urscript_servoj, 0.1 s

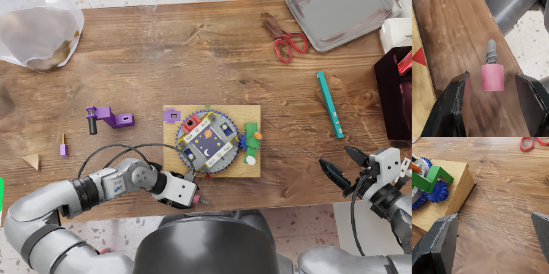R joints -35 -105 110 -14 102 -56 35, 199 -268 141, 76 46 -45, 39 -89 -25, 65. L joints -54 64 -89 -13 -23 -1 -37, 137 41 20, -28 -65 -71, -92 39 0, 41. Camera 106 9 737, 24 -1 -97, -5 -100 0
servoj([-0.6054, -1.8398, 1.9214, -0.2522, 1.7718, -0.9695, 0.6060]) # right
rq_move(47) # right
servoj([-0.9475, 1.1181, -1.5479, -0.2183, -0.3966, -0.0257, -0.6412]) # left
rq_move(125) # left

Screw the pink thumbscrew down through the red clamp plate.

rq_move(42) # right
servoj([-0.9318, 1.1020, -1.5539, -0.1944, -0.3846, -0.0382, -0.6301]) # left
rq_move(126) # left
